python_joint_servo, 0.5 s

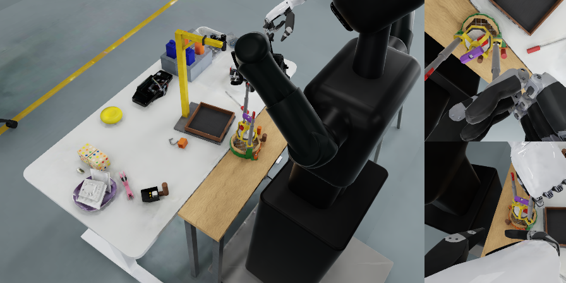R joints 112 -67 -11 98 -37 41 -8, 343 -164 405, -41 59 -70, 90 38 -22, 24, tips -15 121 191, -16 173 200, -26 128 150, -48 134 143, -69 139 137. L joints -127 2 32 -106 41 10 37, 354 -29 266, -16 -20 -97, 80 -60 -1, 10, tips 57 140 189, 60 173 199, 60 135 146, 80 139 136, 101 145 128. Camera -145 775 1143, 40 -48 -78, -77 -64 0
right.servo_j([1.952, -1.172, -0.188, 1.717, -0.645, 0.718, -0.139])
right.gripper.move(0.024)
right.move_thumb(-0.015, 0.121, 0.191)
right.move_index(-0.016, 0.173, 0.200)
right.move_middle(-0.026, 0.128, 0.150)
right.move_ring(-0.048, 0.134, 0.143)
right.move_little(-0.069, 0.139, 0.137)
left.servo_j([-2.222, 0.042, 0.558, -1.858, 0.712, 0.178, 0.644])
left.gripper.move(0.010)
left.move_thumb(0.057, 0.140, 0.189)
left.move_index(0.060, 0.173, 0.199)
left.move_middle(0.060, 0.135, 0.146)
left.move_ring(0.080, 0.139, 0.136)
left.move_little(0.101, 0.145, 0.128)

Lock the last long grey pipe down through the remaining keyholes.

right.gripper.move(0.030)
left.servo_j([-2.224, 0.035, 0.557, -1.847, 0.709, 0.175, 0.642])
left.gripper.move(0.000)
